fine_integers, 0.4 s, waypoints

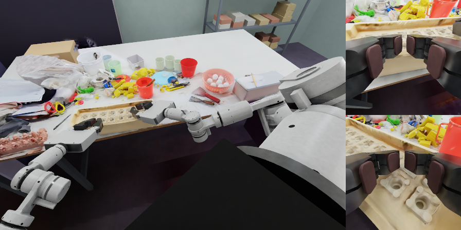R 718 -337 77, 88 14 -45, 14 -99 -3, 15. L 750 -120 103, 63 -61 -47, -70 -72 1, 22. Base. Head -42 48. Camera 45 -42 785, 50 -45 -74, -67 -74 -1
71800,-33679,7696,-25900,-1485,-15876,1510,75021,-12017,10331,22329,-8979,13284,2186,0,0,0,-7356,8361

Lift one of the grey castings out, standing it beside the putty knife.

71935,-33699,7964,-25892,-1485,-15892,1475,75016,-12028,10342,22327,-8977,13285,2151,0,0,0,-7351,8357
